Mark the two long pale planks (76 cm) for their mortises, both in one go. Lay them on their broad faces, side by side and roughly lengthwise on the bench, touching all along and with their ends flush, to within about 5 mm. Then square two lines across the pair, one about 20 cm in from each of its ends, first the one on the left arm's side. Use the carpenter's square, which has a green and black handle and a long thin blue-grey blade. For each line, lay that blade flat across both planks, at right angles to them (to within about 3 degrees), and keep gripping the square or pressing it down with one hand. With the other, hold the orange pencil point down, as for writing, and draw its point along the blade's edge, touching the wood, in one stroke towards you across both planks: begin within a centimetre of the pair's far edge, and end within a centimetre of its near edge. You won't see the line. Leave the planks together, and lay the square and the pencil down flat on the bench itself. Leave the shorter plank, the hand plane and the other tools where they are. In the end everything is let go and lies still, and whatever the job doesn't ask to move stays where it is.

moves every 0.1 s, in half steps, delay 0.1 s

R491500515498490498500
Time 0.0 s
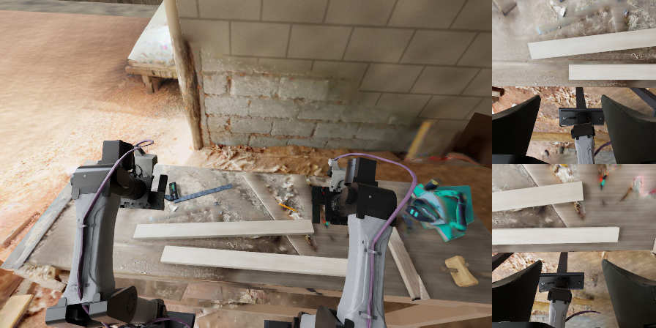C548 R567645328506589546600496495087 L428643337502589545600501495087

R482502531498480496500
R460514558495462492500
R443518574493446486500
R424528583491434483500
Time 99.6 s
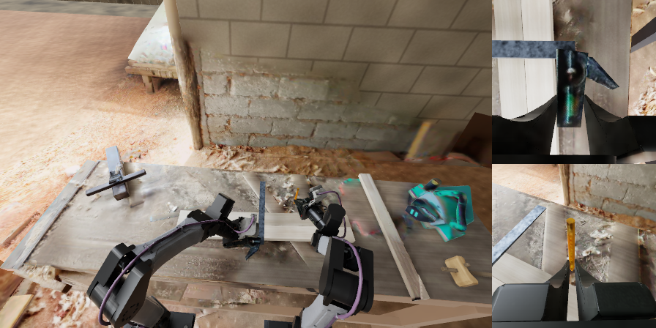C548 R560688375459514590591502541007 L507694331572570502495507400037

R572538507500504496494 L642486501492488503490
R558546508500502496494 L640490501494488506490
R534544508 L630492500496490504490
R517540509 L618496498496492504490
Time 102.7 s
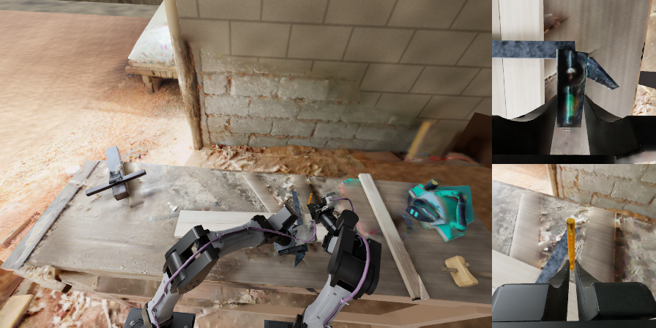C548 R574698375463514592593500537007 L549705329565576502502501400037

L504496500
L504494500
L504494500
L504496500
L502496500
L502496500
L498500500498502498490
L496506498496502496490
L492508497496504494490
L484516493494504496490
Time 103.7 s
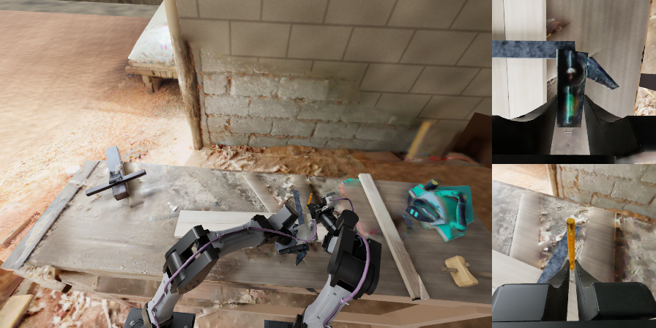C548 R574698375463514592593500537007 L551704330567574503502502400037

L475528486492504497490
L475526488492504499490
L477518490492502499490
L480514497494502500490
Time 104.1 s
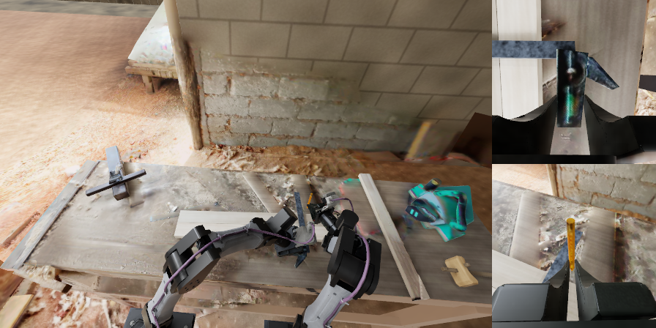C548 R574698375463514592593500537007 L551707329569573501500501400037

L480516497
L478520497
L478524497
L478526497494500502490
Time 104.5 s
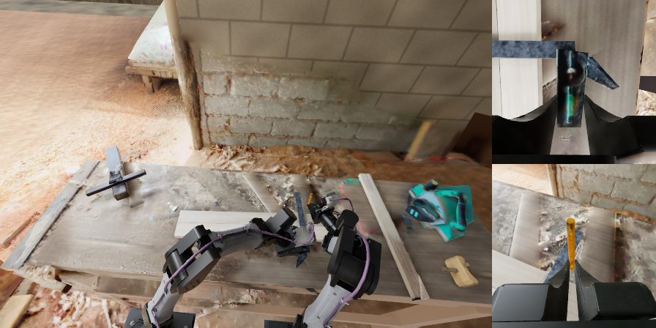C548 R574698375463514592593500537007 L551707329570572501500501400037

L478528497494500502490
L478530497494500504490
L476532494494500506490
L476534496494500506490
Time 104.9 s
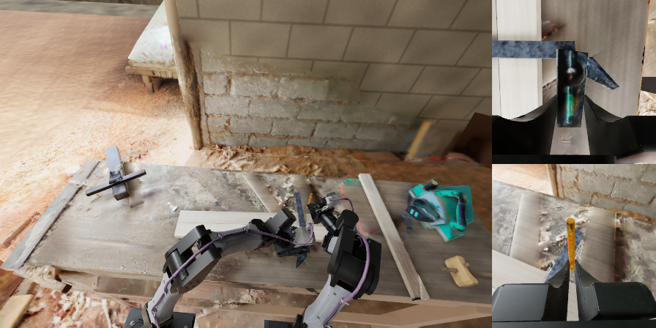C548 R574698375463514592593500537007 L551708329570571501500502400037

L478536497494500504490
L478538497494500504490
L476538494492500505490
L474538494492500505490
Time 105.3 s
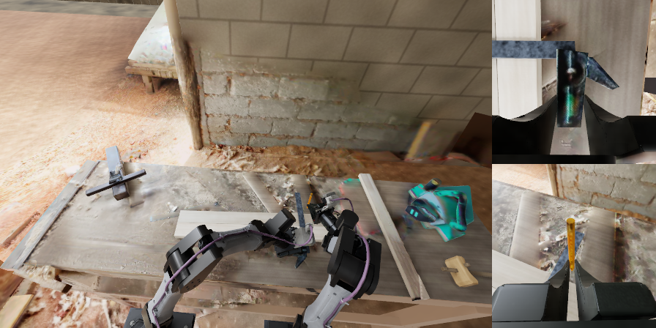C548 R574698375463514592593500537007 L551709329571571501500502400037

L474542492491500507490
L472546492491500507490
L472548492491500507490
L470550492491500509490
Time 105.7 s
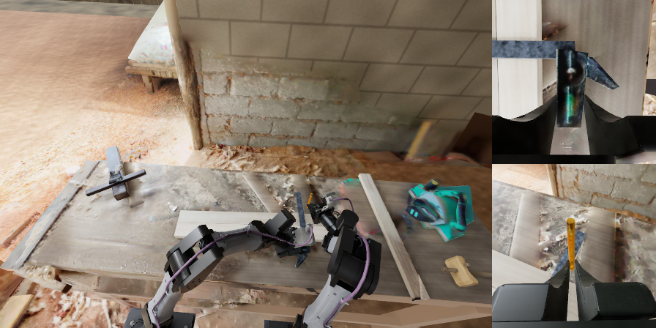C548 R574698375463514592593500537007 L552710329572570502500503400037

L469554490491500509490
L467556490489500509490
L467560490489500511490
L465562488489500513490
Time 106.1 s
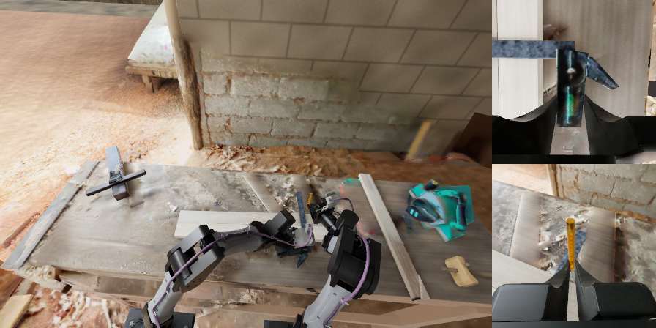C548 R574698375463514592593500537007 L553710330573568502499503400037

L500500500500500500490
L500500500
hold
L496502506
R504506498498504502494 L496502506
R508510499496508502494 L496502506
R510512499494508502494 L496502506
R512518497492510503494 L496502506
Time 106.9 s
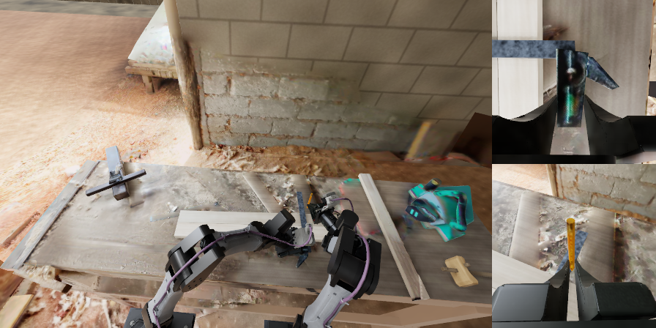C548 R574698376464514592593500537007 L553711330573568502499503400037

R512522497490512503494 L496502504
R512522495490512503494 L496502504
R509524493488508505494
R503526490488506507494
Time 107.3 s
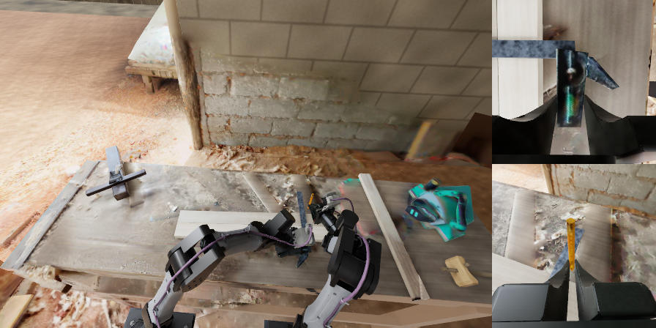C548 R576700376467517593594501533007 L553711330573568502499503400037

R501526490488504507494
R501526490488504507494
R499528488486504507494
R499526488486504507494
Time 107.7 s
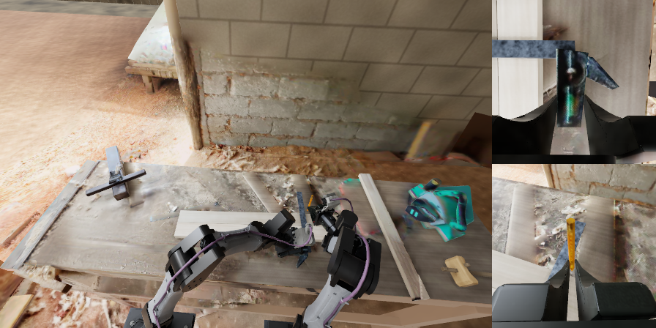C548 R576703375467521592595506532007 L553711330573568502499503400037

R499522488488504507494
R497520490490502507494
R497520488488502507494
R495524486488502507494
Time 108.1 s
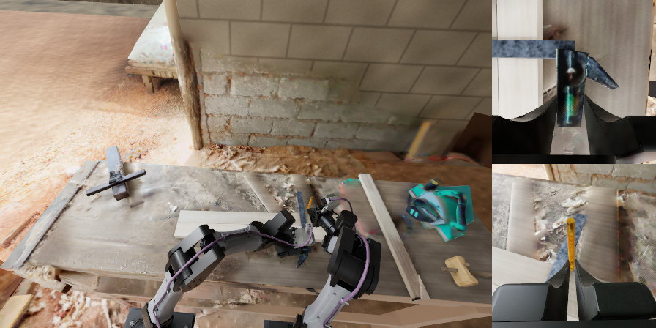C548 R575705373468525591595510531007 L553711330573568502499503400037

R500500500500500500494
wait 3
R489514491494498504494
R477524482490496507494
R472526474488496507494
R466530464485494509494
R462530443485494509494
R457532425485492509494
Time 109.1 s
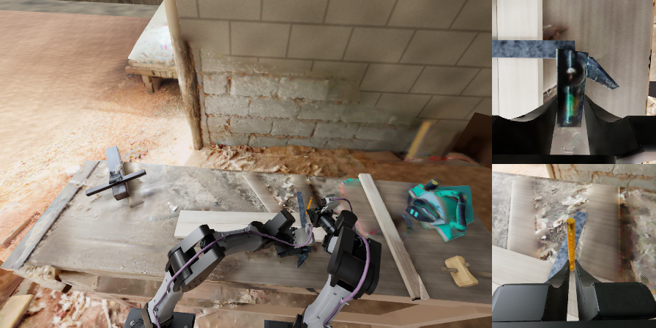C548 R575706373467526591594511531007 L553711330573568502499503400037

R460534405485492509494
R463534391483492511494
R458534399483490513494
R458532399483492513494
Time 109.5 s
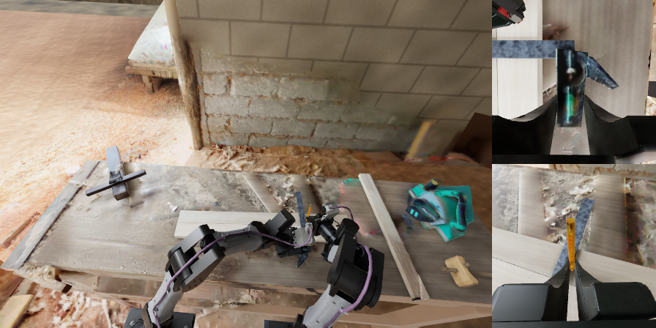C548 R573706363467527590594510531007 L553711330573568502500503400037

R463532391483492513494
R462532409485492513494
R461528423487492511494
R466528432487494511494
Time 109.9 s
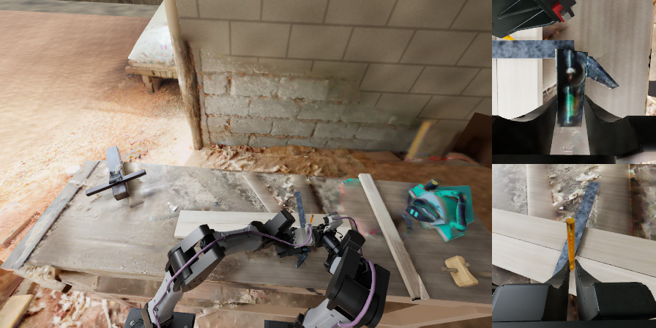C548 R572706352467529590594511532007 L553711330573569501500503400037

R466526432487496511494
R466524438489496511494
R468522440489494511494
R470520442489494511494
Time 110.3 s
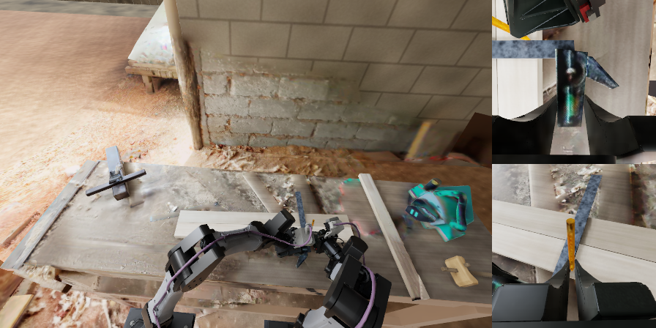C548 R572706346467530590595510531007 L552711330573569501499503400037

R470518444491494509494
R471516448493494508494
R492488467506494498494
R513468483512496493494
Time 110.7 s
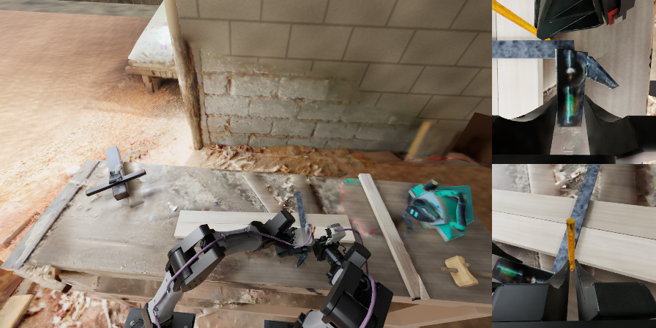C548 R573709340469534589595513529007 L553711330573569502499503400037

R523452491515496489494
R530440498517496487494
R528422506515494489494
R520416505510494495494
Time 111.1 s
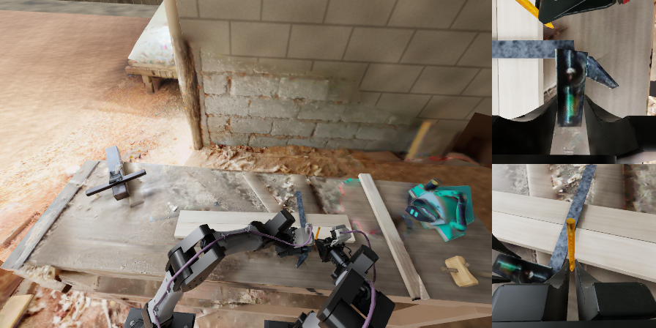C548 R577704338470532590595509529007 L553711330573568502499503400037

R508434503508494495494
R500456502508496495494
R492478499506496496494
R486484497
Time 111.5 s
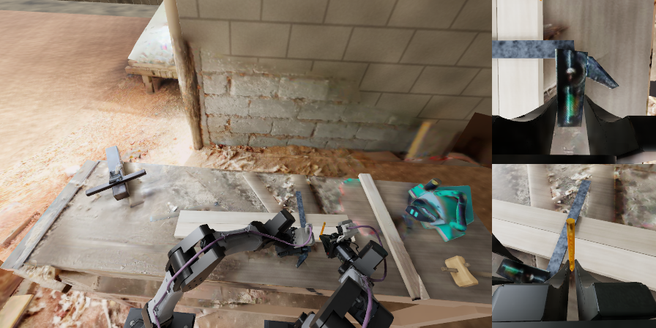C548 R579696339470531590595507530007 L553711330573568502499503400037

R500500500500500500494
R500500500
hold
hold
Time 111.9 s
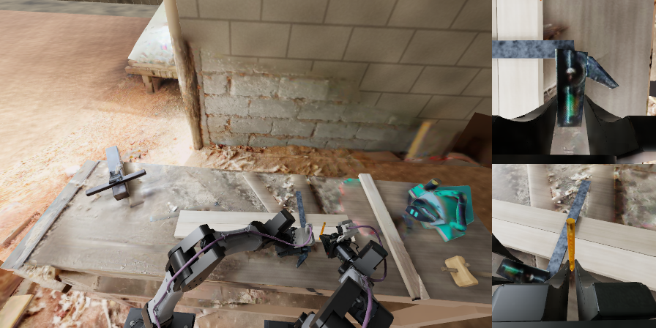C548 R579696339470531590595506530007 L553711330573568502499503400037

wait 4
L506478502502500496490
L512456505505500490490
L510432505505500490490
L508408505505500492490
L507386522505490490490
L511370545509482487490
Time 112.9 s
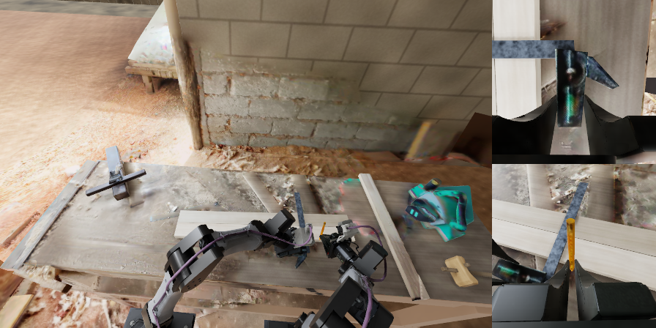C548 R579696339470531590595506530007 L551710329571571500499501400037

R506506506492502497494 L509388581509464485490
R511512515482504495494 L501414608509448487490
R511530517465506488494 L492438624507438490490
R513548515451508479494 L490452630507432492490
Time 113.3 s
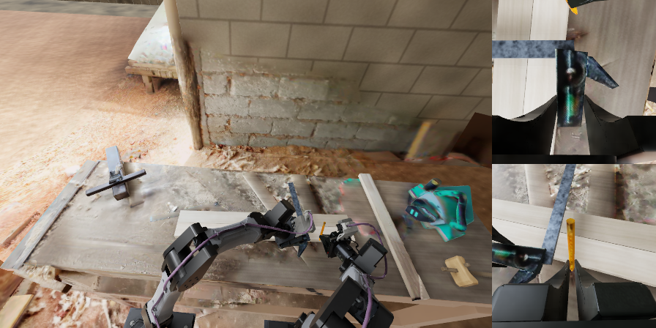C548 R579697340471537588596510528007 L551701338571569512515502401037

R514562501442504472494 L491464632504432494490
R517564489438502466494 L488482629502430496490
R520556477438496460494 L479490633500430498490
R518548467437490456494 L473490637500428498490
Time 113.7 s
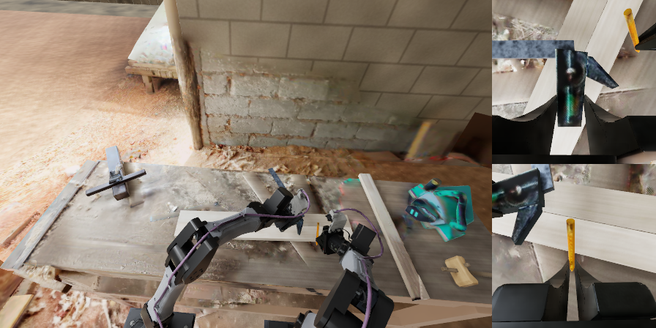C548 R577706338474565571596512524007 L549698356565568534544503410037

R519536455439484456494 L468480648502428498490
R519526449439480456494 L464474656504428496490
R521518447445476458494 L456472651506428496490
R523512451448474461494 L449472643506428496490
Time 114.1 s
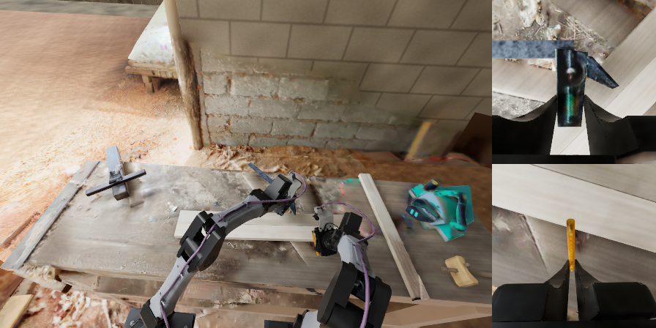C548 R577711330483589542596505529007 L544700377549571551571502430037

R523516457456476465494 L438478614506428496490
R520522463462476469494 L434482592506428496490
R518532469469480478494 L430486556506430496490
R514540475475484482494 L432486536508432497490
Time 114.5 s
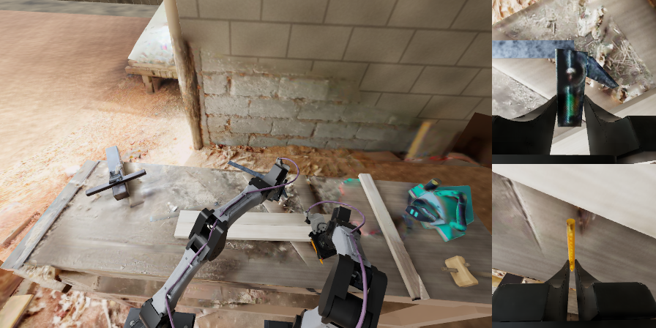C548 R578713323493598519592499538007 L535701392529572563590502456037

R509540483485488489494 L435506514506438498490
R503540486488490493494 L434526498502444500490
R497534480490492497494 L446534497504456502490
R493528478488492501494 L460518501508466501490
